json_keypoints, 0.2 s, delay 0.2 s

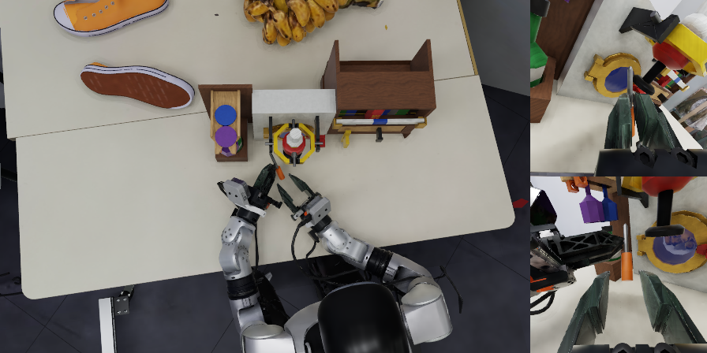R 318 30 75, 87 48 12, 49 -86 -11, 32. L 355 55 102, 78 -62 4, -51 -62 60, 5. Camera 140 118 1106, 19 -4 -98, -21 -98 0
{"right": {"points": [213.4, -28.1, 60.4, 304.9, 52.0, 77.4, 330.6, 7.0, 71.6]}, "left": {"points": [260.6, 129.5, 98.0, 348.3, 47.5, 109.8, 361.2, 63.0, 94.7]}}

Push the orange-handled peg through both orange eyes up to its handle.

{"right": {"points": [225.3, -23.2, 60.4, 317.2, 56.6, 76.1, 342.4, 12.1, 70.3]}, "left": {"points": [260.7, 129.8, 98.1, 349.7, 49.3, 108.2, 359.9, 61.6, 96.2]}}
